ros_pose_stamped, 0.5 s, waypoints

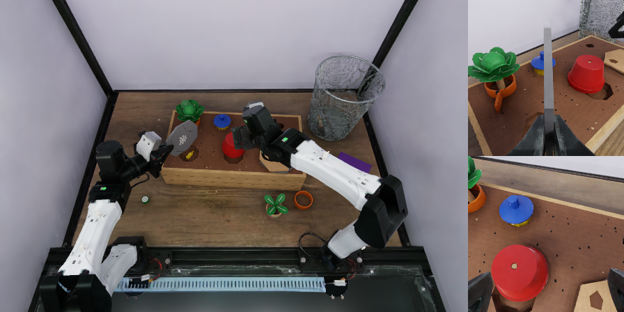R 352 -50 239, 74 22 -64, 27 -96 -2, 86. L 291 201 236, 70 -66 -26, -69 -73 1, 5. Camera -177 4 938, 53 0 -85, -1 -100 0
right_pose: {position: {x: 0.3525, y: -0.0495, z: 0.2390}, orientation: {x: -0.897, y: -0.118, z: -0.421, w: 0.065}}
right_gripper: {position: 0.0862}
left_pose: {position: {x: 0.2905, y: 0.2012, z: 0.2360}, orientation: {x: 0.739, y: -0.290, z: 0.564, w: 0.227}}
left_gripper: {position: 0.0050}

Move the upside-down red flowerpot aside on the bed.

right_pose: {position: {x: 0.3284, y: -0.0195, z: 0.2039}, orientation: {x: -0.912, y: -0.129, z: -0.385, w: 0.055}}
right_gripper: {position: 0.0865}
left_pose: {position: {x: 0.2906, y: 0.2014, z: 0.2357}, orientation: {x: 0.739, y: -0.290, z: 0.564, w: 0.227}}
left_gripper: {position: 0.0000}
